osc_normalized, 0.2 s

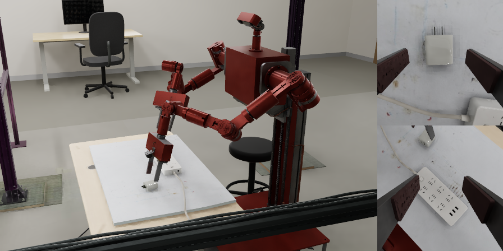R 433 -63 200, 39 36 -85, 68 -73 0, 56. L 546 133 62, 25 4 -97, 14 -99 0, 75. Camera 938 1679 870, -32 -88 -34, -94 34 0

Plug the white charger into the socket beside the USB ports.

[0.000, 0.000, 0.000, 0.000, 0.000, 0.000, -0.16, 0.050, -0.001, -0.140, -0.010, -0.002, 0.047, -0.52]
